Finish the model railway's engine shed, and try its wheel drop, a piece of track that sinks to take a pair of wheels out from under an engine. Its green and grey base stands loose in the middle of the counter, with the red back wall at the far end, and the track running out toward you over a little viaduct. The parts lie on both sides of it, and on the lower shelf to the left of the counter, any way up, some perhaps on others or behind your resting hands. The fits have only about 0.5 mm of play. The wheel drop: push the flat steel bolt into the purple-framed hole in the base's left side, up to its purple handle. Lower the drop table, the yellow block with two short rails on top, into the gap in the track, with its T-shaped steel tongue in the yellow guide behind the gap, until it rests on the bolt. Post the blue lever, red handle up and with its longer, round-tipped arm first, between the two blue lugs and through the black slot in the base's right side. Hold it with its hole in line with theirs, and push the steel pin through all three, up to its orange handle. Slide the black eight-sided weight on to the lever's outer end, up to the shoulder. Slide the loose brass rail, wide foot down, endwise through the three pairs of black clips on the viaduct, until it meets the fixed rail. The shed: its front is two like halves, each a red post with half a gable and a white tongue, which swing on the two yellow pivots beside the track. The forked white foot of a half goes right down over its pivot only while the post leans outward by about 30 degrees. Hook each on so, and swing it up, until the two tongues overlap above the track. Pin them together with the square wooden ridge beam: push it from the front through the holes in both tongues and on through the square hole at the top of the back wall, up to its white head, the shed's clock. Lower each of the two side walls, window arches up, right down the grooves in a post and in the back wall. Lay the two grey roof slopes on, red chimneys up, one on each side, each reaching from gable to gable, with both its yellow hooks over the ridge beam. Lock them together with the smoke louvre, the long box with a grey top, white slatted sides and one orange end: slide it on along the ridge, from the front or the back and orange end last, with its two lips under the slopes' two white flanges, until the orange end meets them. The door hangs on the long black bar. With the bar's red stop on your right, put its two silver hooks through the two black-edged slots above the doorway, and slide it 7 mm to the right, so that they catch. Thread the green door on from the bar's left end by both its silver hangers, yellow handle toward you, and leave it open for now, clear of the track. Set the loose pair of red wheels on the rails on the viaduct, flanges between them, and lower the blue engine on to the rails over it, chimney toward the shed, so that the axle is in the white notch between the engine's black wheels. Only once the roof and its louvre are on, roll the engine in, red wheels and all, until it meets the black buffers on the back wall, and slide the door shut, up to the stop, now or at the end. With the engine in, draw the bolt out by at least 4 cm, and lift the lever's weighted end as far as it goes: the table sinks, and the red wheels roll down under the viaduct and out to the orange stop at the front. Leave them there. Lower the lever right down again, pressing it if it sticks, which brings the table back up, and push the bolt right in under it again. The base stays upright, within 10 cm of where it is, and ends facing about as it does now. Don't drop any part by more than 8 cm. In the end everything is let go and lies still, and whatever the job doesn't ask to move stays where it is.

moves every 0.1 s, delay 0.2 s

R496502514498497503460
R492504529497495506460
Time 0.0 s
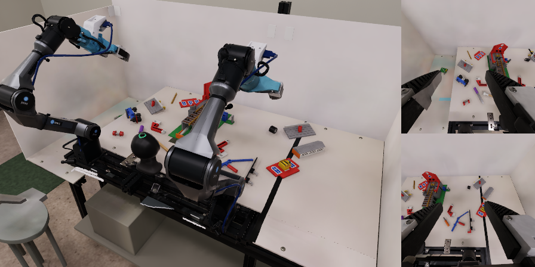C535 R541597441534565569589502455094 L420595513540561568587497451094

R490505539496494509460
R495502531497497506472
R492502531497496505484
R485502535497495505495
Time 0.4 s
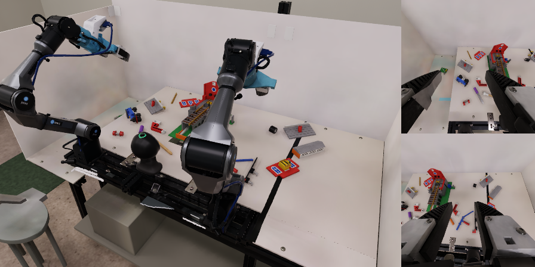C535 R538599449525570567591506460043 L420595513540561568587497451094

R482504540497494506500
R489503530498497504500
R487504529498497503500
R481507531497496503500
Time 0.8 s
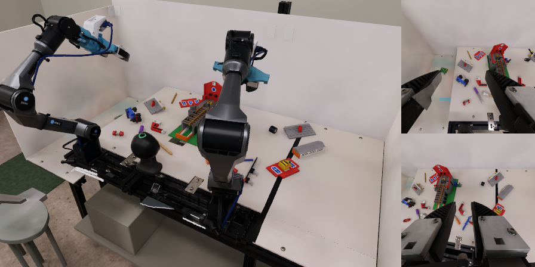C535 R533601459515576564593511465033 L420595513540561568587497451094

R476507535497495503500
R484505527498497502500
R483506525498498502500
R478507526498497501500
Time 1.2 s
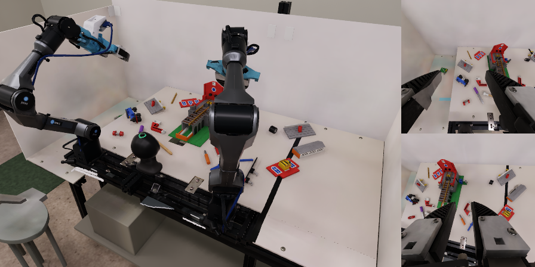C535 R526605469508580559594513470033 L420595513540561568587497451094

R473509530498496502500
R480507524499497501500
R479508522499498501500
R474509522498497501500
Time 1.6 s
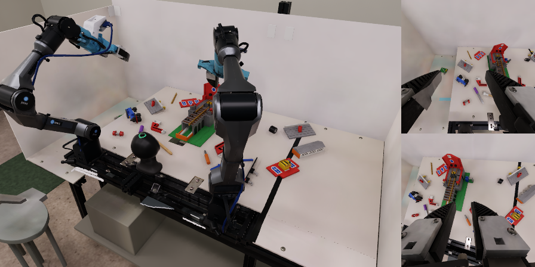C535 R518609476503583556595514473033 L420595513540561568587497451094

R469511525497496501500
R477508520
R476509518499498500500
R473511517499497500500
